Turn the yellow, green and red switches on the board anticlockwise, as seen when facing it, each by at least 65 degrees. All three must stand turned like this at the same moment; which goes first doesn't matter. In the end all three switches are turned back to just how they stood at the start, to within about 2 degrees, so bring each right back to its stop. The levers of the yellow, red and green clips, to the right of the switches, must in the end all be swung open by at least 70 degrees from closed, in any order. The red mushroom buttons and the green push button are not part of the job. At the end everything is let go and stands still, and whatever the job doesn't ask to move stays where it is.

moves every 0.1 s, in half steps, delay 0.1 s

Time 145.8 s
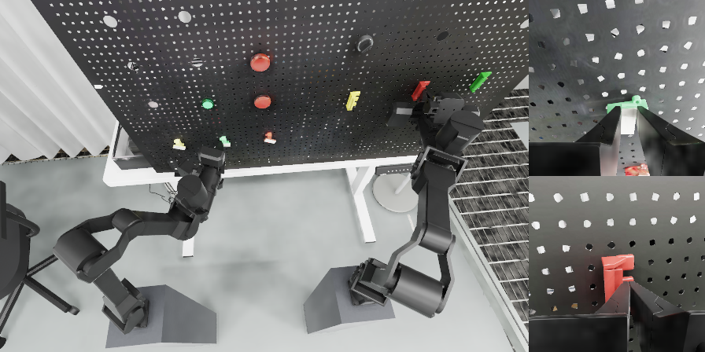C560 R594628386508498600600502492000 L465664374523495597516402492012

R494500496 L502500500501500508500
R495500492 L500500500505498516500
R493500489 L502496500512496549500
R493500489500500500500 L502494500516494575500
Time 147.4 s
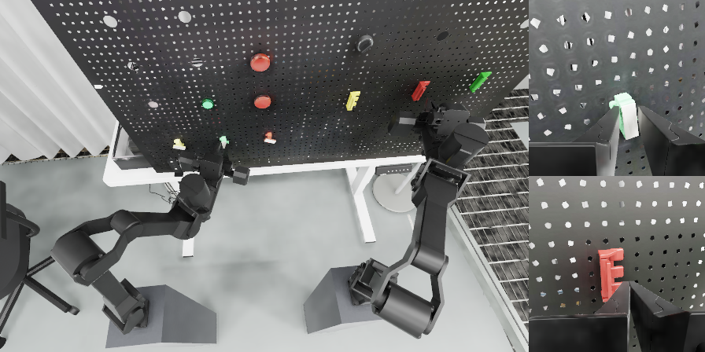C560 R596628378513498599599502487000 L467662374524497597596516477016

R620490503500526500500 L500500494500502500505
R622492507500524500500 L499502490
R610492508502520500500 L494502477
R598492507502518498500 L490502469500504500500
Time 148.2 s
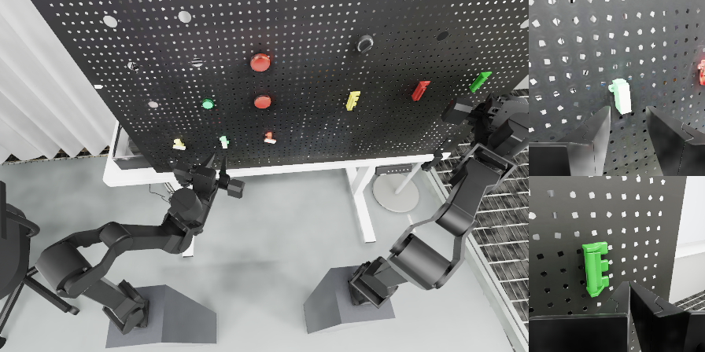C560 R630626379536498593593502464000 L465664364528496596595512473033

L481510458497504488528
L481510458497504490518
L484506471499504492528
L489504481498502494517
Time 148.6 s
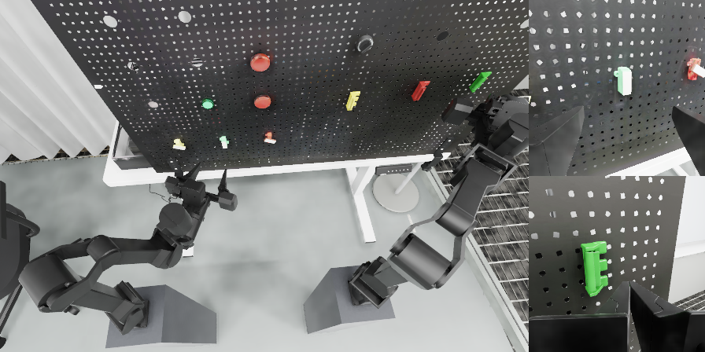C560 R630626379536498593593502464000 L461665356530496595595504470073

L495500492500500498508
hold
hold
hold
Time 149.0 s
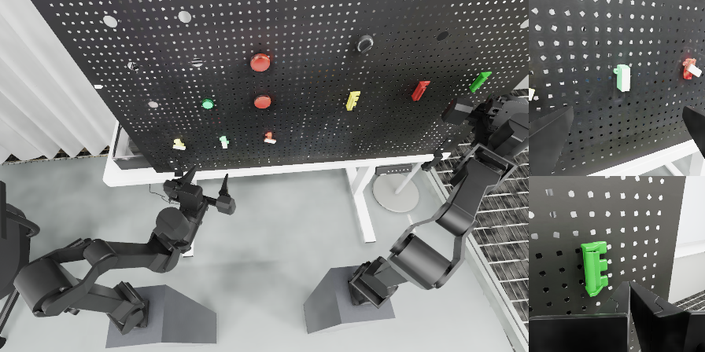C560 R630626379536498593593502464000 L460665354531496595595502469086

hold
R500498506
R499498512
R498496522500496498500
R500496528500494500500
R498492532500494500500
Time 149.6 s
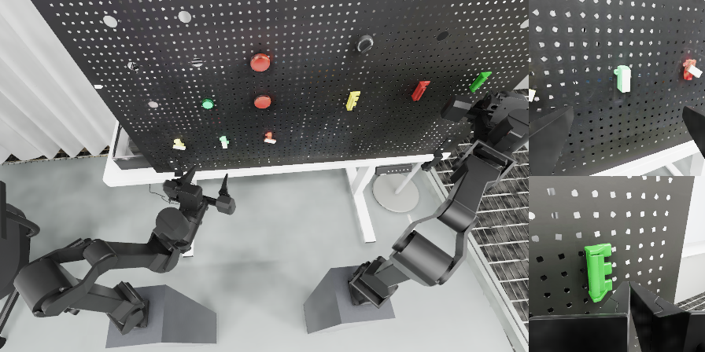C560 R630626382534498594594501466000 L460665354531496595595503470086

R500494532500496500500
R498496526500496500500
R497498518
R495498510500498500500
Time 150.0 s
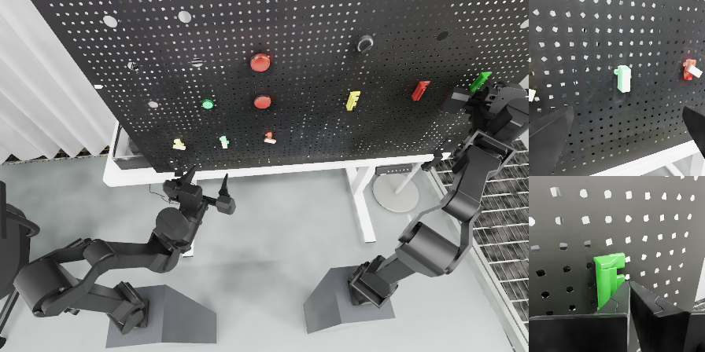C560 R630625388531498595595501469000 L460665354531496595595503470086

R494498504
R492500499
R490500497500498500500
R490500499
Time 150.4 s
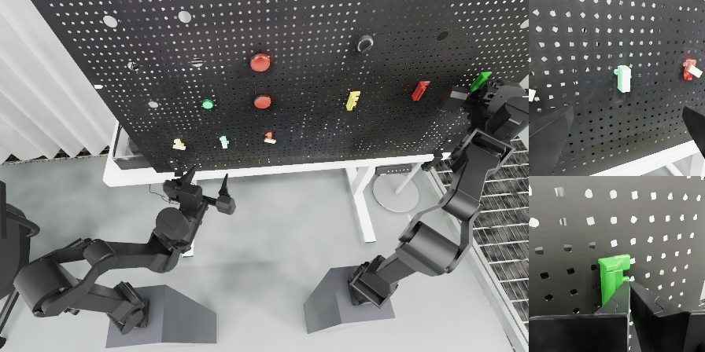C560 R629625388531498595595501469000 L460665354531496595595503470086

R490500499
R492500497
R492500493
R493500491
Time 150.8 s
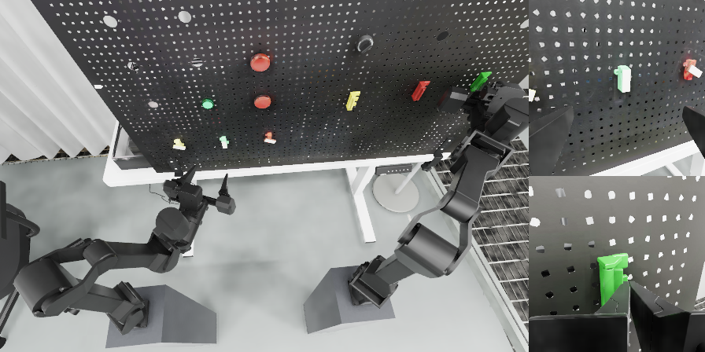C560 R629625387532498595595501468000 L460665354531496595595503470086

R493500491
R490500493
R490500495
R490500497
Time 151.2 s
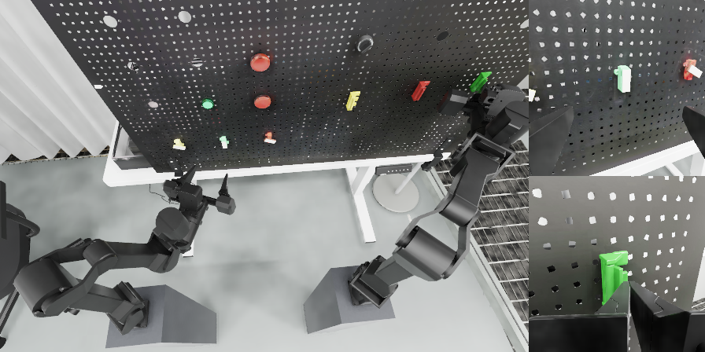C560 R628625386531498595595501469000 L460665354531496595595503470086

R490500497
R492500497
R490500499
R493500489500500500500
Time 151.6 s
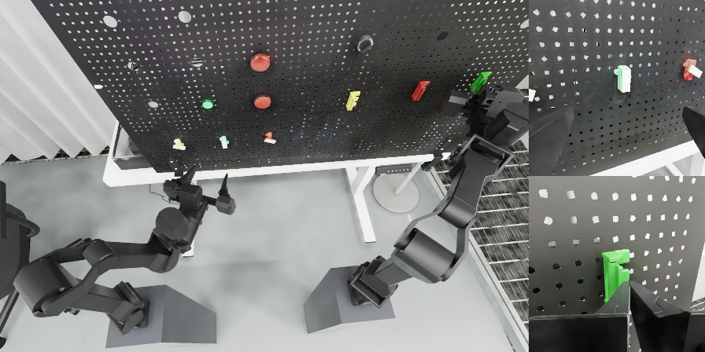C560 R627625385532498595595501468000 L460665354531496595595503470086

R494500479500502500500
R479502466
R500500500500500500500
R500500500
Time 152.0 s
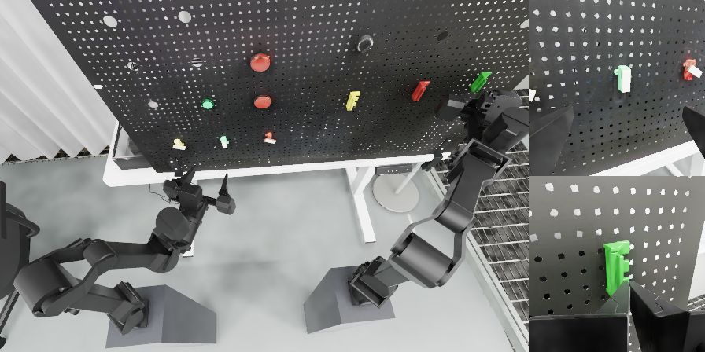C560 R626626383531499595595502469000 L460665354531496595595503470086

hold
R493504491
hold
hold
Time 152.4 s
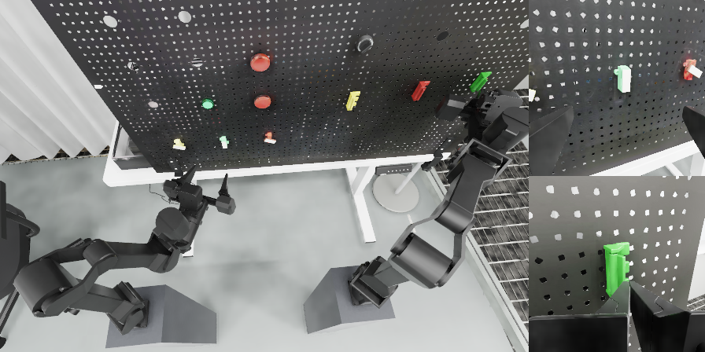C560 R626626383532499595595502468000 L460665354531496595595503470086

R499498492
R501496482500502498500
R475498464
R448502450502498498500
R412506443502492498527
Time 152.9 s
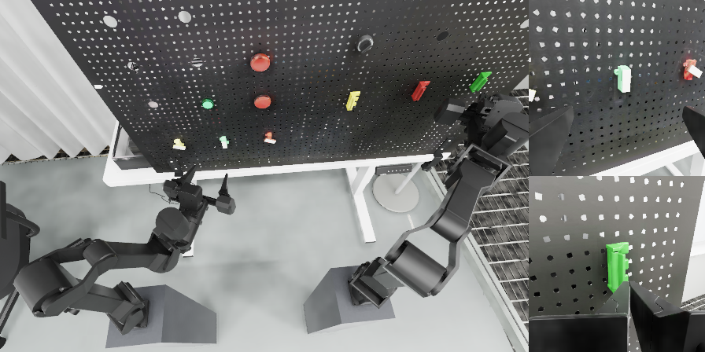C560 R623625378532498595595501468000 L460665354530496595595503470086

R390512443500488500527
R380516447500482500540
R382518447500480500526
R403512454500484500540
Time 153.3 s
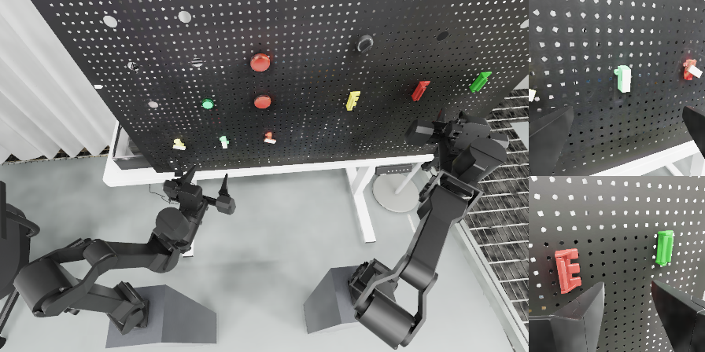C560 R601627366523497597597501477045 L460665354530496595595503470086

R420510466500486500526
R459504481500492500521
R486502493
hold
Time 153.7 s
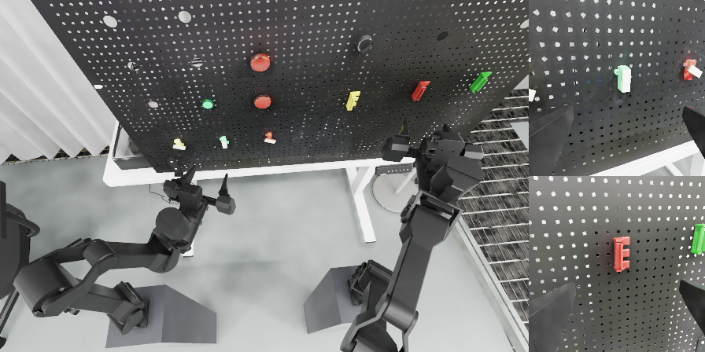C560 R588629361515497599599501485084 L460665354530496595595503470086

hold
hold
hold
hold
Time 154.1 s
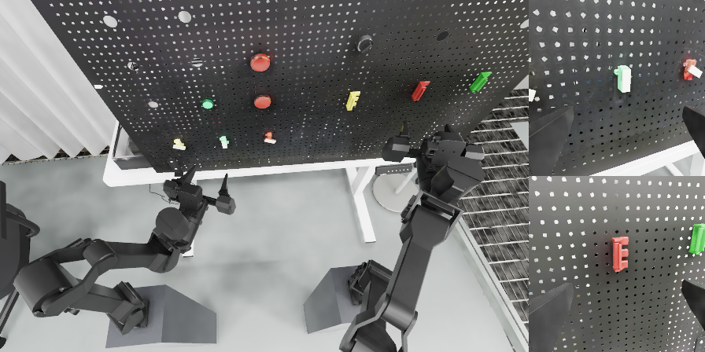C560 R588629360515497599599501485085 L460665354530496595595503470086

hold
hold
hold
hold
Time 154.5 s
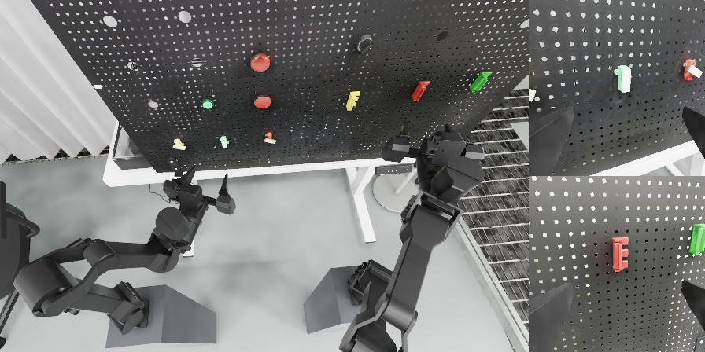C560 R588629360515497599599501485085 L460665354530496595595503470086

hold
hold
hold
hold
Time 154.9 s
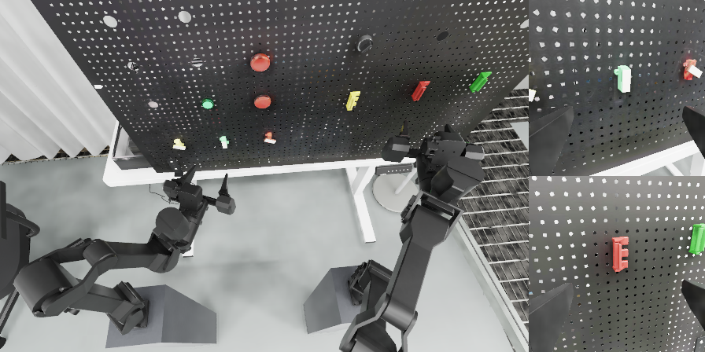C560 R588629360515497599599501485085 L460665354530496595595503470086

done
